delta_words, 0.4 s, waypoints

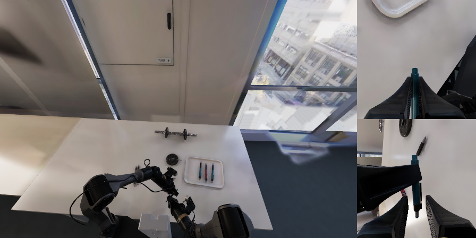R -36 870 227, -48 49 73, 36 87 -34, 26. L -16 869 267, 49 86 -15, 62 -47 -63, 9. Camera 952, 1 71 71, 100 -1 0

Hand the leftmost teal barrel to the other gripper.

R right 18 up 16 near 1 tipaway 2 ccw 8 tipright 7 close 4 L left 18 down 6 away 8 tipaway 4 cw 7 tipleft 4 close 9
